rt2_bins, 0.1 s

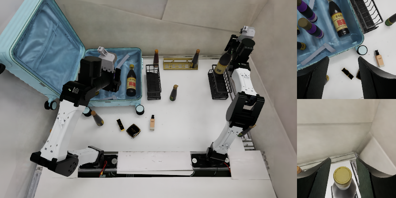R 586 -462 310, 97 -25 -5, -25 -97 -1, 48. L 299 187 345, 76 -31 -57, -37 -93 0, 54. Camera -151 26 953, 50 0 -87, -1 -100 -1

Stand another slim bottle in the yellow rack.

0 120 130 134 128 130 128 127 128 128 128 128 129 128 110
